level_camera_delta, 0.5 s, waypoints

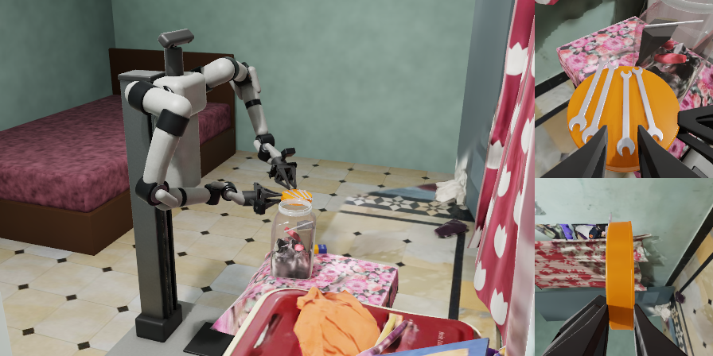R 43 766 1892, 98 6 21, -6 100 -2, 19. L 90 740 1942, 37 46 -81, -90 -4 -44, 24. Camera 950, 0 34 94, 100 0 0

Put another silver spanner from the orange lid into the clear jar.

R501499500500500500486 L499510501501500500476
